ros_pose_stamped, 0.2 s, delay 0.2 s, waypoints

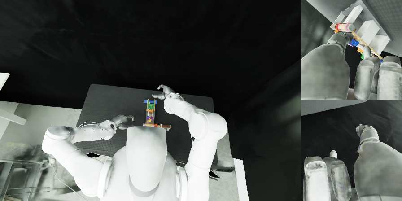R 556 -28 314, 18 64 -75, -87 46 19, 64, tips -51 -59 201, -47 -134 199, -21 -77 97, -3 -80 91, 17 -87 79. L 368 139 130, 1 -70 -72, 100 5 -4, 33, tips -45 80 195, -43 120 195, -20 80 100, 0 82 92, 19 85 84. Camera 52 -12 1242, 43 2 -90, 10 -99 2
right_pose: {position: {x: 0.5556, y: -0.0276, z: 0.3136}, orientation: {x: -0.454, y: 0.817, z: 0.254, w: 0.250}}
right_gripper: {position: 0.0640}
right_thumb: {thumb_x: -0.0510, thumb_y: -0.0593, thumb_z: 0.2007}
right_index: {index_x: -0.0475, index_y: -0.1335, index_z: 0.1993}
right_middle: {middle_x: -0.0213, middle_y: -0.0767, middle_z: 0.0972}
right_ring: {ring_x: -0.0029, ring_y: -0.0801, ring_z: 0.0914}
right_little: {little_x: 0.0171, little_y: -0.0867, little_z: 0.0793}
left_pose: {position: {x: 0.3680, y: 0.1394, z: 0.1304}, orientation: {x: 0.632, y: 0.677, z: -0.272, w: 0.260}}
left_gripper: {position: 0.0333}
left_thumb: {thumb_x: -0.0452, thumb_y: 0.0796, thumb_z: 0.1955}
left_index: {index_x: -0.0429, index_y: 0.1195, index_z: 0.1954}
left_middle: {middle_x: -0.0202, middle_y: 0.0796, middle_z: 0.1004}
left_ring: {ring_x: -0.0001, ring_y: 0.0819, ring_z: 0.0915}
left_little: {little_x: 0.0190, little_y: 0.0853, little_z: 0.0840}

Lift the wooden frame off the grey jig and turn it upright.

right_pose: {position: {x: 0.5385, y: 0.0171, z: 0.3264}, orientation: {x: -0.672, y: 0.673, z: 0.179, w: 0.253}}
right_gripper: {position: 0.0660}
right_thumb: {thumb_x: -0.0507, thumb_y: -0.0601, thumb_z: 0.2006}
right_index: {index_x: -0.0471, index_y: -0.1326, index_z: 0.1993}
right_middle: {middle_x: -0.0214, middle_y: -0.0768, middle_z: 0.0970}
left_pose: {position: {x: 0.3683, y: 0.1390, z: 0.1308}, orientation: {x: 0.634, y: 0.675, z: -0.271, w: 0.262}}
left_gripper: {position: 0.0362}
left_thumb: {thumb_x: -0.0452, thumb_y: 0.0797, thumb_z: 0.1954}
left_index: {index_x: -0.0429, index_y: 0.1194, index_z: 0.1954}
left_ring: {ring_x: 0.0000, ring_y: 0.0819, ring_z: 0.0916}
left_little: {little_x: 0.0189, little_y: 0.0854, little_z: 0.0839}
